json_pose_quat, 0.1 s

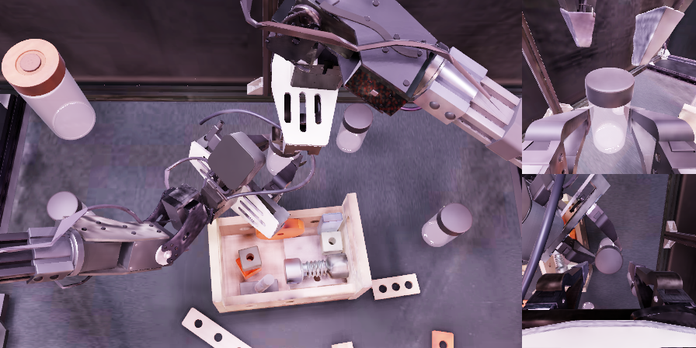R 264 -28 225, 1 6 -100, 100 -1 1, 52. L 266 -25 145, 69 -68 -25, -71 -70 -3, 35. Camera -6 5 752, 36 0 -93, 0 -100 0
{"right": {"position": [0.264, -0.028, 0.225], "rotation": [0.018, -0.712, -0.702, -0.022], "gripper": 0.052}, "left": {"position": [0.266, -0.025, 0.145], "rotation": [0.224, 0.724, -0.313, 0.572], "gripper": 0.035}}

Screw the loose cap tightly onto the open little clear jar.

{"right": {"position": [0.265, -0.028, 0.219], "rotation": [0.013, -0.727, -0.687, -0.008], "gripper": 0.053}, "left": {"position": [0.266, -0.026, 0.150], "rotation": [0.226, 0.721, -0.313, 0.575], "gripper": 0.000}}
